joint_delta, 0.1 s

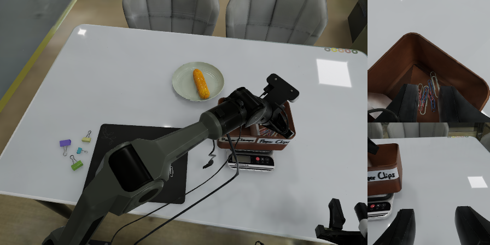R joints -1 14 -8 -9 17 10, 191 -289 177, 95 0 -32, 1 -100 3, 36. L joints -49 127 -117 -2 41 0, 418 -140 157, 48 -48 -74, -72 -69 -1, 17. Camera 4 35 733, 52 9 -85, 18 -98 0

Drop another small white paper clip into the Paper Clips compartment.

R500500500500500500499 L501481506489454511502
